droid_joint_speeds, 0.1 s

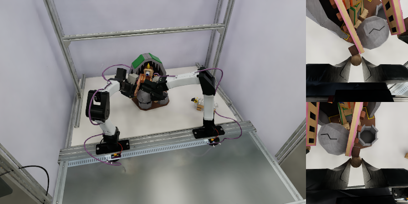R joints 65 101 78 -48 45 62, 247 -6 131, 74 -7 -67, -9 -100 1, 33. L joints -21 74 54 -27 16 21, 306 156 140, 52 -48 -71, -72 -69 -7, 32. Camera -687 178 999, 72 -13 -69, -18 -98 0

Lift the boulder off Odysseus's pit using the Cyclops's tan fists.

[-0.01, 0.01, -0.09, 0.07, 0.07, -0.06, 1.00, 0.03, -0.07, -0.17, 0.20, -0.06, 0.06, 1.00]
